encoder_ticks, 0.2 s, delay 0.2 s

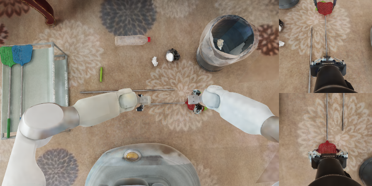R joints 5 44 -93 69 25 -15 -28, 383 -368 33, 0 -1 -100, 100 -2 0, 92. L joints -1 -81 89 -60 -52 21 17, 388 -81 25, 0 -32 -95, -100 2 0, 5. Camera 309 -32 1063, 14 -2 -99, -4 -100 1
2101,2551,985,2828,2330,1880,1728,92,2041,1129,3056,1364,1460,2292,2238,5

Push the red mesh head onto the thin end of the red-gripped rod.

2101,2553,986,2833,2332,1873,1730,51,2051,1134,3034,1364,1483,2301,2246,0
